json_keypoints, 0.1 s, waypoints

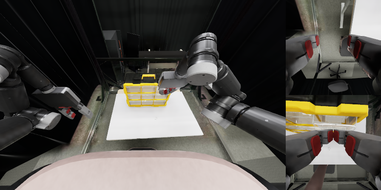R 499 -167 260, 41 0 -91, 2 -100 1, 13. L 340 425 189, 0 1 -100, -1 -100 -1, 105. Base. Camera 78 -1 714, 66 -1 -75, -1 -100 0
{"right": {"points": [449.7, -167.4, 369.0, 498.6, -150.8, 259.4, 499.1, -183.6, 259.6]}, "left": {"points": [340.6, 423.8, 308.7, 339.9, 362.1, 188.2, 341.1, 487.4, 189.1]}, "base": [0.0, 0.0, 0.000]}

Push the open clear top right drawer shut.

{"right": {"points": [451.6, -166.6, 368.0, 500.4, -150.2, 258.5, 500.8, -182.2, 258.5]}, "left": {"points": [340.6, 424.1, 308.7, 339.5, 362.1, 188.1, 340.9, 488.1, 189.2]}, "base": [-0.3, -0.5, -0.001]}
